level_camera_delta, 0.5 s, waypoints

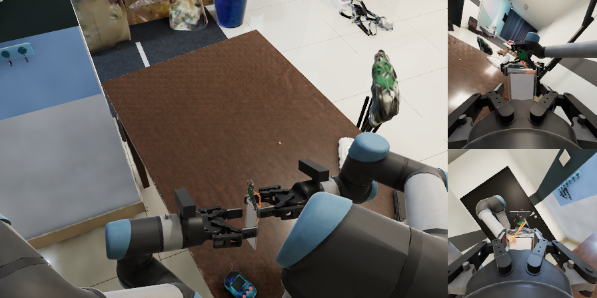R 73 720 398, -95 -16 -27, -31 56 77, 63. L 52 746 371, 95 21 24, 32 -55 -78, 85. Camera 967, 0 79 61, 100 0 0

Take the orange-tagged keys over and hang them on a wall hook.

R500500500500499499460 L506501503500500500500
